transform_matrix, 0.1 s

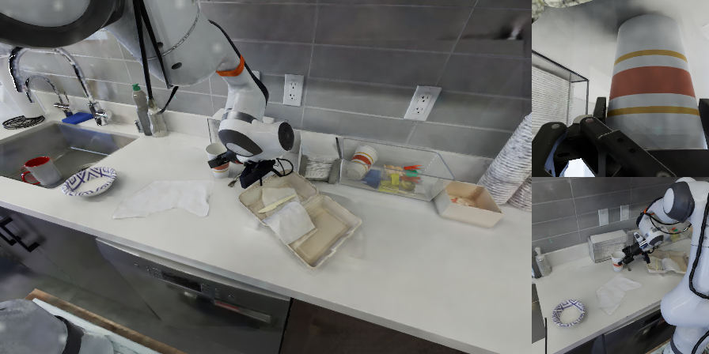R 599 -15 246, 33 75 -57, -91 41 1, 79. Camera 29 -363 682, 75 23 -62, 31 -95 3
matrix: -0.238 -0.913 0.333 0.599 -0.515 0.409 0.753 -0.015 -0.823 0.007 -0.567 0.246; gripper: 0.079

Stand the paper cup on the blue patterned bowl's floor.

matrix: -0.239 -0.910 0.340 0.596 -0.520 0.415 0.746 -0.015 -0.820 0.002 -0.573 0.262
